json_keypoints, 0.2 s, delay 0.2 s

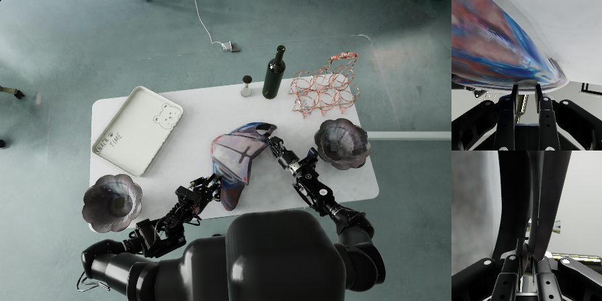R 479 -146 66, 86 47 -20, 19 6 98, 10. L 315 79 84, 70 -56 -44, 52 82 -21, 26. Camera 74 49 1166, 31 -1 -95, -8 -100 -1
{"right": {"points": [375.7, -202.4, 89.3, 476.1, -146.7, 51.1, 481.8, -144.8, 80.6]}, "left": {"points": [231.0, 146.2, 136.3, 327.5, 98.2, 78.7, 303.2, 60.0, 88.5]}}

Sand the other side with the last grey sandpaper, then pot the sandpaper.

{"right": {"points": [372.2, -204.0, 82.7, 472.7, -148.3, 46.4, 476.9, -146.8, 65.9]}, "left": {"points": [234.7, 157.5, 129.8, 324.2, 97.8, 75.8, 314.5, 81.3, 81.7]}}
